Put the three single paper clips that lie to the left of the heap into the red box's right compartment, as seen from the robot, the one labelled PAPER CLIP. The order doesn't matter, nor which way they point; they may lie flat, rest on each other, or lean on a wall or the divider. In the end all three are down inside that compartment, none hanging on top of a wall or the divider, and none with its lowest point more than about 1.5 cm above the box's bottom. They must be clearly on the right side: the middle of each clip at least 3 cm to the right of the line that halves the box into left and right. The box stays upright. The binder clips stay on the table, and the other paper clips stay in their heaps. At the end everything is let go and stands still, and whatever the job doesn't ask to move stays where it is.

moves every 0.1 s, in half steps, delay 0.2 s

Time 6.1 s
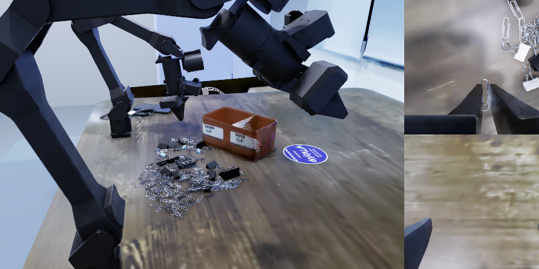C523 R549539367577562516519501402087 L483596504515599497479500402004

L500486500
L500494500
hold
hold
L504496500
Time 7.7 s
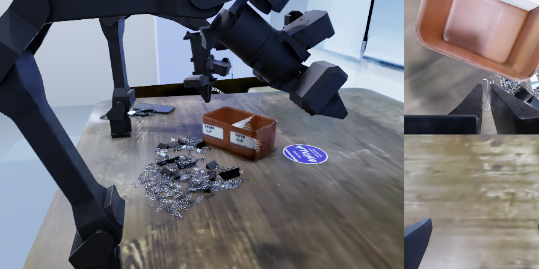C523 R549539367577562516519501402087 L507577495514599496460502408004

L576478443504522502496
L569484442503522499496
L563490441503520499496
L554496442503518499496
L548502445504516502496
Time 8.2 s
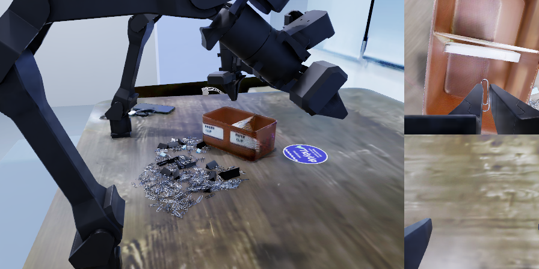C523 R549539367577562516519501402087 L527573481512599496444504417004

L539504450504516502496
L529506456503514499496
L523506465501510498496
L516506475502508501496
L509502485
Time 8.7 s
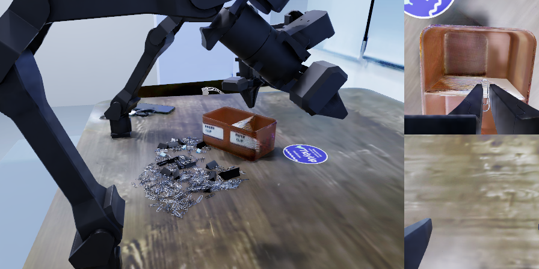C523 R549539367577562516519501402087 L537574469511599497434505425004

L503500495
hold
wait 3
L504534497501500503496
L509612495505500513496
L504674497508500521496
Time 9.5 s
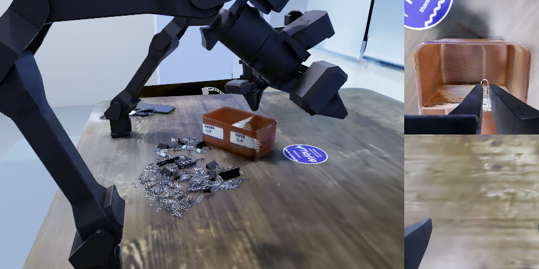C523 R549539367577562516519501402087 L539576466511599497431505427004

L494654499507500519496
L491574500503502508496
L500512500
L503496499
hold
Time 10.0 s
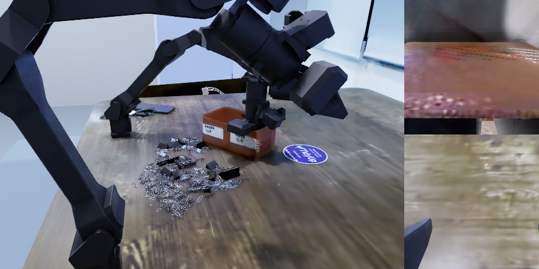C523 R549539367577562516519501402087 L538604466499600501431500428004

hold
hold
L500498500500498500515
L500500500500498500515
L500500500500500500513
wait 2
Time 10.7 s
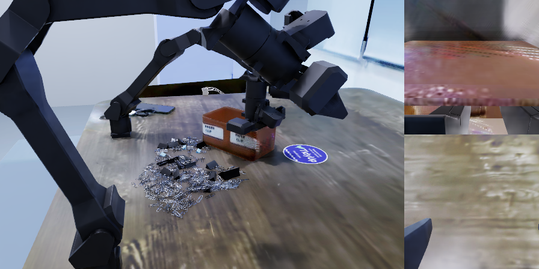C523 R549539367577562516519501402087 L538603466500600501431500428020

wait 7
L497460488497500496500
L480378462494500488500
L457312446492500483500
L451334459492500485500
L471422482497500492500
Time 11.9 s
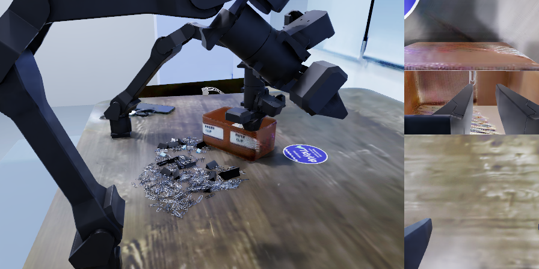C523 R549539367577562516519501402087 L536589461505600499430502428018

L495488497
L499504502
L500500500
hold
hold
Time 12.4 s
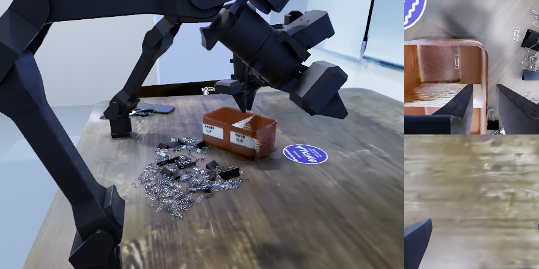C523 R549539367577562516519501402087 L531573458509600497431504428018

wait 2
L499500502
L496498503498498499500
L495496506497496496500
L491494509495494496500
L486492511496492494500
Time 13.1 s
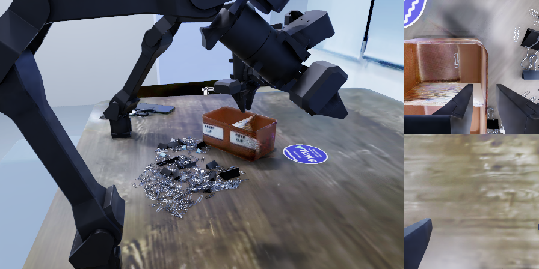C523 R549539367577562516519501402087 L531573458510599497431504428018

L481496513496492494500
L476496518495490491500
L473498520494490490500
L468500520493488488500
L464504525492486489500
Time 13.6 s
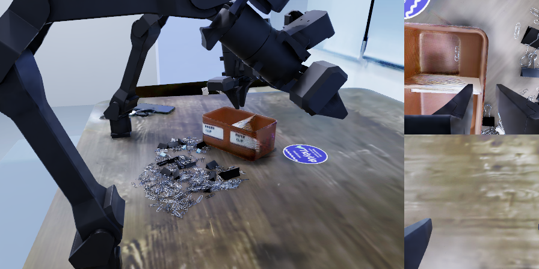C523 R549539367577562516519501402087 L526571461516598494437506423018

L459508527492486489500
L456514528493486488500
L453520529493486488500
L451524528491486487500
L451530528490488489500
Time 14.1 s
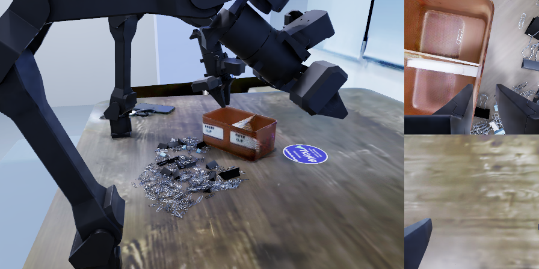C523 R549539367577562516519501402087 L516573468527596490447506415018

L451534528492488489500
L452536526492488489500
L453538524492488489500
L457540522492490489500
L461538521491490491500
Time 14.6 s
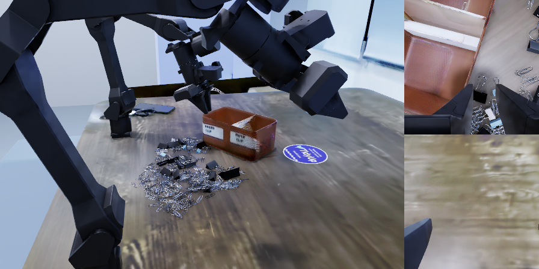C523 R549539367577562516519501402087 L504580475538591487458505410018

L465536519493490492500
L471532515494492493500
L477528511495494496500
L482522509497496496500
L491512505
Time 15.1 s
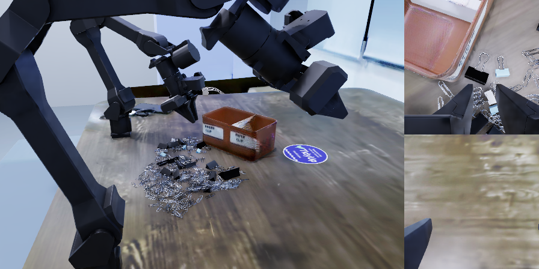C523 R549539367577562516519501402087 L495589479546588485465502406018

L496504503
hold
hold
hold
hold
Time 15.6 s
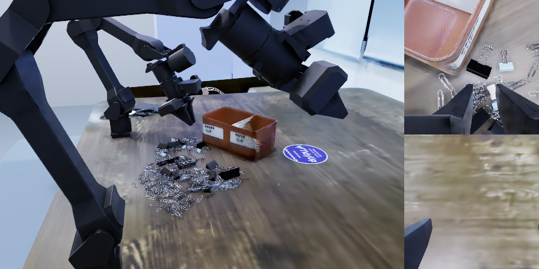C523 R549539367577562516519501402087 L493591480548587485467502406018

hold
L502508505498500499500
L510526527495496496500
L513548552494492493500
L510560567495492491500
L505554564497492492500
L501534545499496493500
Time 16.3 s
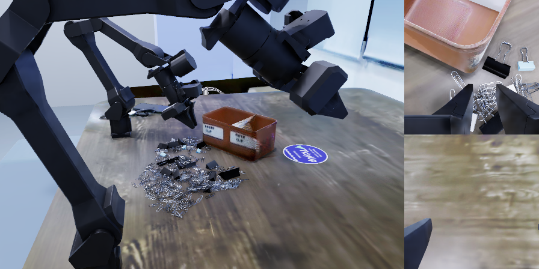C523 R549539367577562516519501402087 L495598487551585485471500404018

L498516519
L499504502
hold
hold
hold
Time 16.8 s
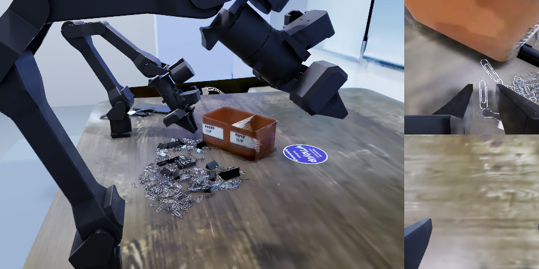C523 R549539367577562516519501402087 L495604494554583485473500404018

L500512500
L501524503
L499528502
L499520502
L498512499
L498510499
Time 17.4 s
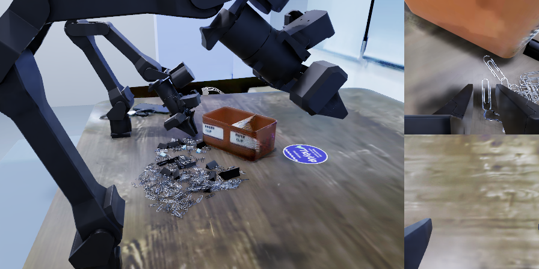C523 R549539367577562516519501402087 L495607495555582485473500404018

L498510499
L500506500
hold
L500500500500500500500
L500500500
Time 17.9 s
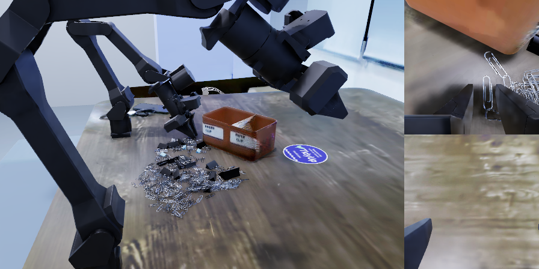C523 R549539367577562516519501402087 L494609495554583485474500403018

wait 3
L497504501
L497504501500500500481
L498502499500500500481
L499504497499500502495
hold
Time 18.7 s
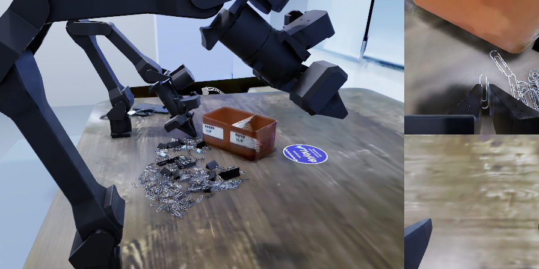C523 R549539367577562516519501402087 L495609496554583487475501403004

hold
hold
L499488497499502497496
L501476498
L502478496
L504476500
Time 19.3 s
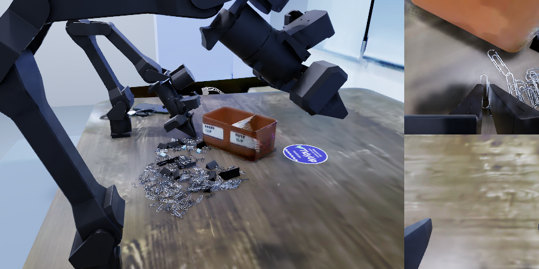C523 R549539367577562516519501402087 L494608495553583486475500403004

L503472499
L503466499
L504466500
L504466500
L504466500
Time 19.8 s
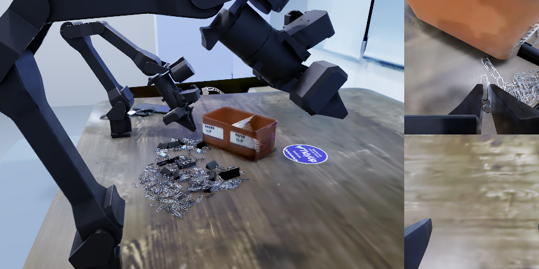C523 R549539367577562516519501402087 L494602495553583485474499404004

L503476499
L502478501
L502474501
L503466499
L503466499
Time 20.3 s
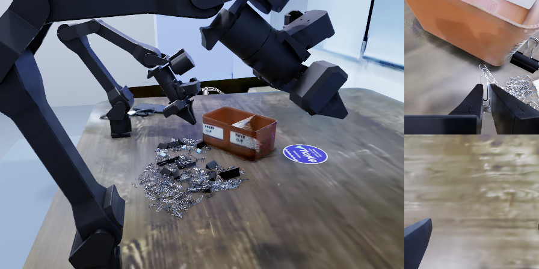C523 R549539367577562516519501402087 L494596495553583485474500404004

L503466499
L502466501
L502476501
L503488499
L504496500
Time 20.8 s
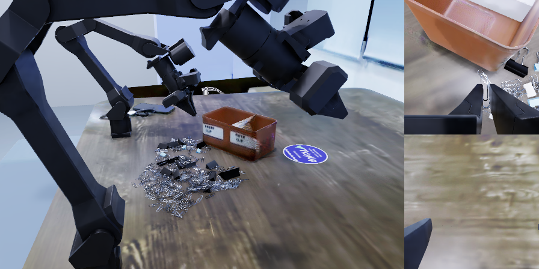C523 R549539367577562516519501402087 L494589494553583485474500404004

hold
hold
hold
hold
L503496499
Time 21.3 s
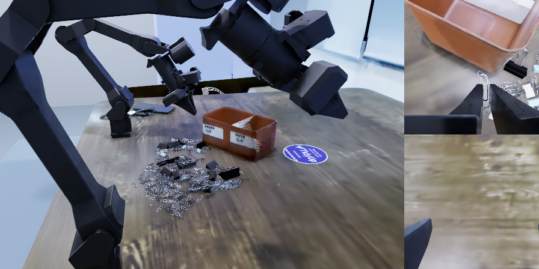C523 R549539367577562516519501402087 L495588494553583485474500404004

L505492498500502500496
L512484497502504501496
L519478493505506504496
L526472492504508506496
L533466491506508507496
L536466488506508510496
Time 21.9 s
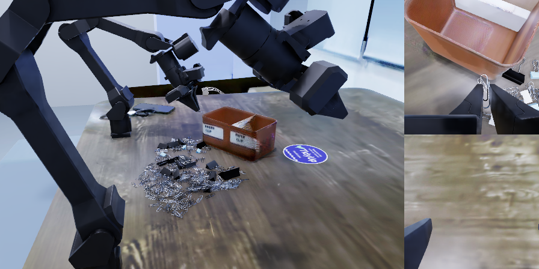C523 R549539367577562516519501402087 L498584494552584485471501404004

L543464485506510510496
L548464483508512511496
L551464480508512511496
L553466476508514511496
L556472475509514513496
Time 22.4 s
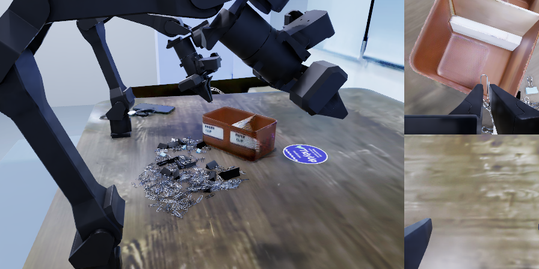C523 R549539367577562516519501402087 L509575490544589486463503407004

L558476472509514513496
L557480469509514513496
L555486468510514511496
L553492467510514511496
L549498466508514511496
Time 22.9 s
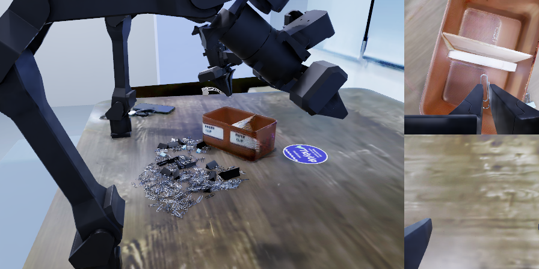C523 R549539367577562516519501402087 L523569483532594488451505413004

L545504466508516511496
L540510468510514511496
L537512469508514511496
L530514470508512511496
L526516473507510508496
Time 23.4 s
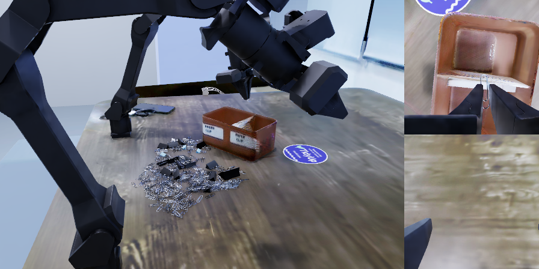C523 R549539367577562516519501402087 L535570475522597492440507420004

L518518475506510507496
L516516481506510507496
L511514485504508506496
L508510488503506504496
L505508494
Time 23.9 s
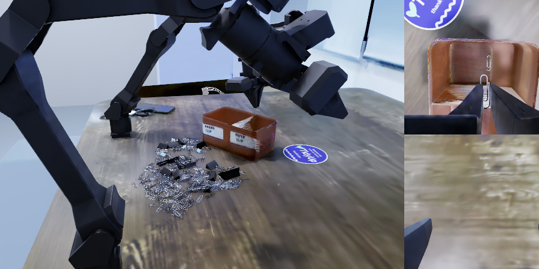C523 R549539367577562516519501402087 L540574469515599495433506426004

L503504499
hold
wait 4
L505534498502500505496
L506612496506500516496
L498676499509500524496
